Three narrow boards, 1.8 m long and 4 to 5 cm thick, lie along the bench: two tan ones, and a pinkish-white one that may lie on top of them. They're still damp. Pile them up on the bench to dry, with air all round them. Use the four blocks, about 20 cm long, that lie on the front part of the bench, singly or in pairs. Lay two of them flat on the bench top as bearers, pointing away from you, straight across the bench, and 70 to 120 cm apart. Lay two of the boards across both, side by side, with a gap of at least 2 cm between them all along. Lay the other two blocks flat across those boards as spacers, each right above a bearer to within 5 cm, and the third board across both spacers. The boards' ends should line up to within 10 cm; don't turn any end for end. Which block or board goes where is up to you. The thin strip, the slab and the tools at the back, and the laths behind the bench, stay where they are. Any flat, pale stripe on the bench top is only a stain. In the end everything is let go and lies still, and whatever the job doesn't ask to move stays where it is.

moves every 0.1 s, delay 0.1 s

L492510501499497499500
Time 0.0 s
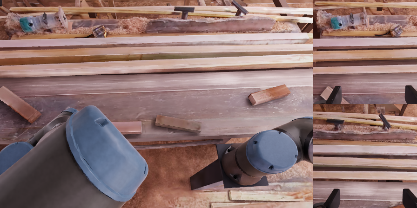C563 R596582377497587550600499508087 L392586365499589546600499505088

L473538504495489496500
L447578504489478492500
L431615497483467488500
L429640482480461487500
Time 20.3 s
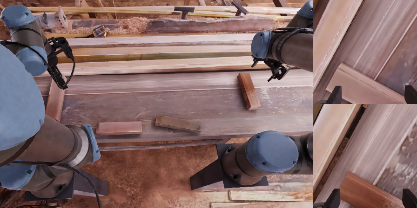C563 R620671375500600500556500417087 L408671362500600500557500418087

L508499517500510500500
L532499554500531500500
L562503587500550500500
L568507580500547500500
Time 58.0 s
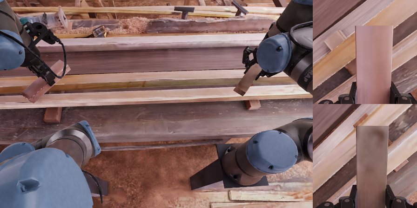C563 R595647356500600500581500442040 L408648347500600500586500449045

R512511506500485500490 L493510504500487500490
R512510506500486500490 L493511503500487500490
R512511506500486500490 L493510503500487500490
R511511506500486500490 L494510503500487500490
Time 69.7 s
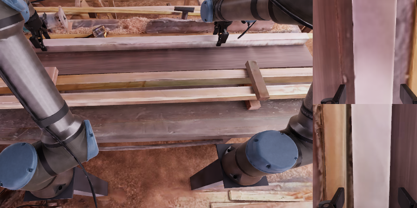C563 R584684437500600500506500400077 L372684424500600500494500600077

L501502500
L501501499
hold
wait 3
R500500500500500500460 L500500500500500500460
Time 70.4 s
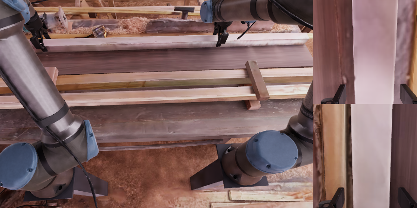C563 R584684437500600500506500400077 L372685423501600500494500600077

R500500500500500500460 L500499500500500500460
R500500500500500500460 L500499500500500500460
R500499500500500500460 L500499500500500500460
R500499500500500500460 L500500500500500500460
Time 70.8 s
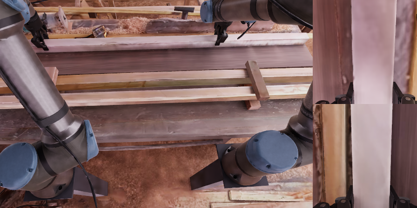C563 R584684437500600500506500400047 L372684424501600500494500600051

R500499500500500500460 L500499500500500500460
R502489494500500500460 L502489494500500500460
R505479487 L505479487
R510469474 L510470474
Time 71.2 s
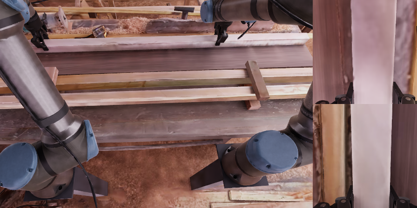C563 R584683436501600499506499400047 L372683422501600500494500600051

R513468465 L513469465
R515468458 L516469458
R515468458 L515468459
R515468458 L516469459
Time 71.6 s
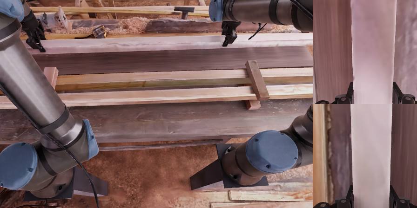C563 R589673423501600499506499400047 L377672410501600500494500600051

R515468458 L516469459
R515468458 L516469458
R515468458 L516469459
R515469458 L516469459
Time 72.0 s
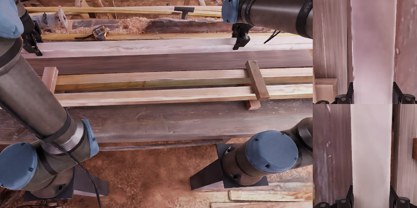C563 R595662408501600499506499400047 L383662394500600500494500600051

R515469459 L516470459
R515469458 L516469458
R515469458 L516470458
R512475465 L514475466
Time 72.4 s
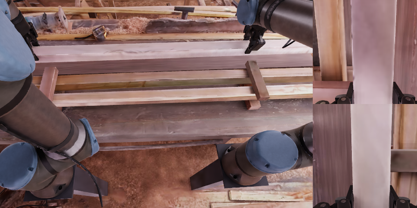C563 R601650391501600499506499400047 L389650377500600500494500600051

R509480472 L511481473
R506488480 L508489481
R505492483 L507493483
R504498486 L506498486
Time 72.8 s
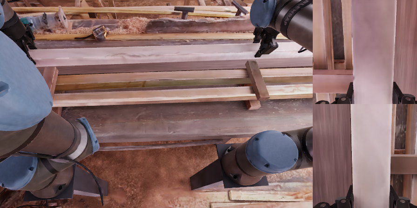C563 R604645383501600499506499400047 L392645370500600500494500600051

R504500485 L506501486
R504504485 L506504487
R504505486 L506505487
R504506487 L506506487
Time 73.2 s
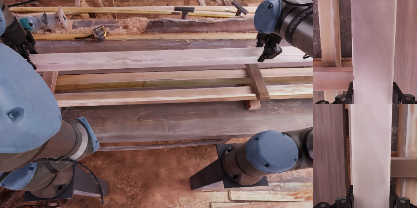C563 R606646377501600499506499400047 L394646364500600500494500600051

R504506487 L506507487
R504506487 L506507488
R504506487 L505506489
R503505488 L505505489
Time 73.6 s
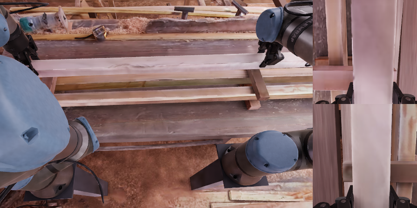C563 R608648372501600499506499400047 L396648359500600500494500600051

R502505490 L504505490
R502504491 L504505491
R502504492 L504504493
R502504492 L504504493
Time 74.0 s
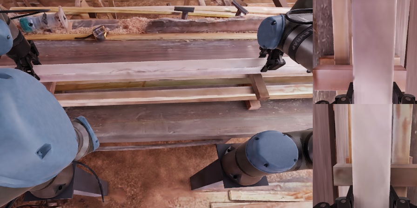C563 R609650369501600499506499400047 L397650355500600500494500600051

R501503494 L503503494
R501502495 L503503495
R501502496 L503502496
R501503496 L503503497
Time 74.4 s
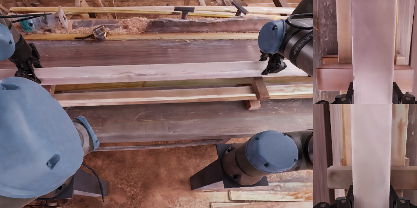C563 R610652367501600499506499400047 L398651353500600500494500600051

R501503496 L502503497
R500502496 L502503497
R500501497 L502502497
R500501497 L502501498
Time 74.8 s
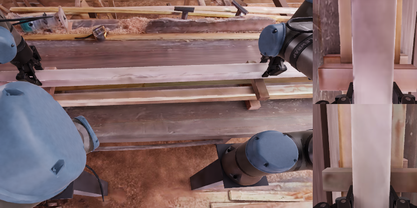C563 R611653365501600499506499400047 L398653352500600500494500600051

R500501498 L501501499
R499501498 L501502499
R499501500 L501502500
R499502500 L501502500
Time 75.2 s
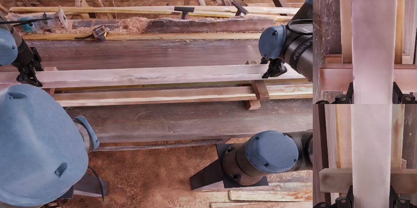C563 R611653364501600499506499400047 L398653351500600500494500600051

R499502500 L501502500
R499503500 L501503500
R499502500 L501503500
R499502500 L501503501
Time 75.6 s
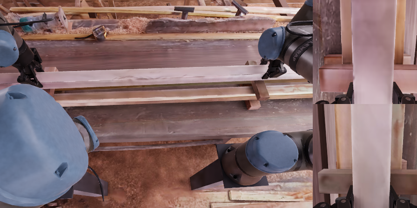C563 R611654364501600499506499400047 L398654351500600500494500600051

R499502500 L501503500
R499502500 L501503501
R499503500 L501502500
R499503500 L501502500
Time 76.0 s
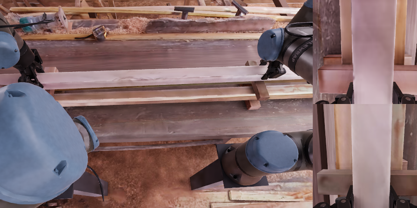C563 R611655364501600499506499400047 L398655351500600500494500600051

hold
hold
hold
hold
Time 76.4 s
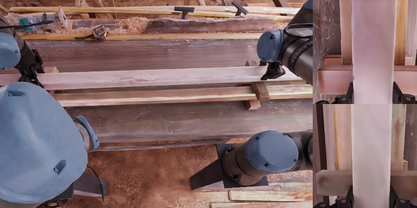C563 R611656364501600499506499400047 L398656351500600500494500600051

hold
R499499500501500501540 L501500501500500500536
R499499500501500501540 L501500501500500500536
R499482500501500501540 L501483501500500500536
R501466500500500500534 L500466500500500500530
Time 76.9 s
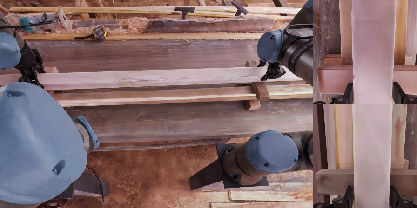C563 R611656364500600500506500400058 L399655351500600500494500600064

R501445500500500500522 L500445501500500500517
R501439500500500500511 L500439500
R500432500 L499433501
R500433500 L500434500
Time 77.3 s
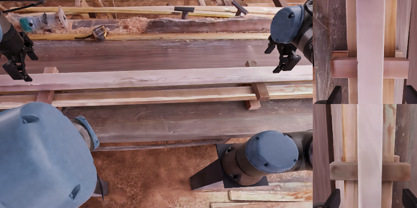C563 R611634364500600500506500400087 L399634351500600500494500600087

R500457500 L499457500
R500481500 L500481500
hold
hold
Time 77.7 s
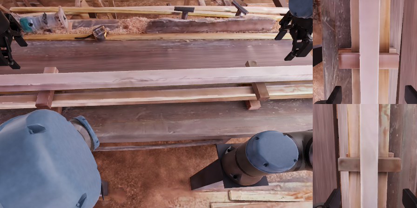C563 R611623364500600500506500400087 L399623351500600500494500600087

hold
hold
hold
hold
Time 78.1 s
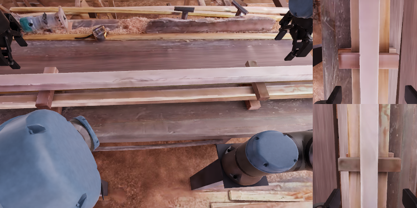C563 R611623364500600500506500400087 L399623351500600500494500600087

hold
hold
hold
hold
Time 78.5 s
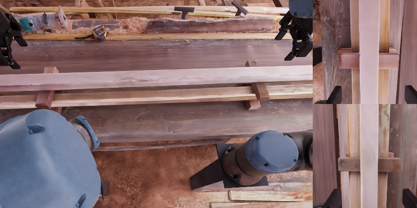C563 R611623364500600500506500400087 L399623351500600500494500600087

hold
hold
hold
hold
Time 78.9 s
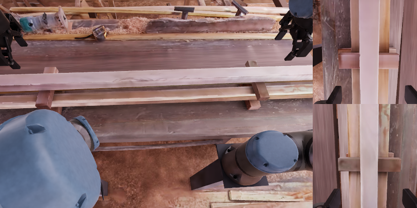C563 R611623364500600500506500400087 L399623351500600500494500600087

done
